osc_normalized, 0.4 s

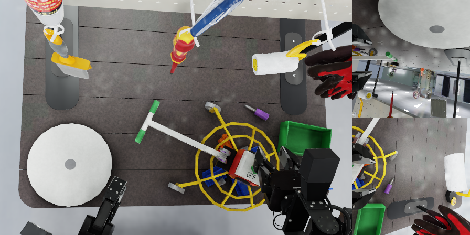R 452 -115 174, 65 -2 -76, 2 -100 5, 42. L 390 184 79, 88 -43 -21, 26 7 96, 44. Camera 446 212 856, 12 -19 -98, -1 -98 19

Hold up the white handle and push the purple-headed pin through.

[0.224, -0.233, -0.151, -0.084, 0.237, 0.810, 0.20, 0.000, 0.000, 0.000, 0.000, 0.000, 0.000, 0.18]
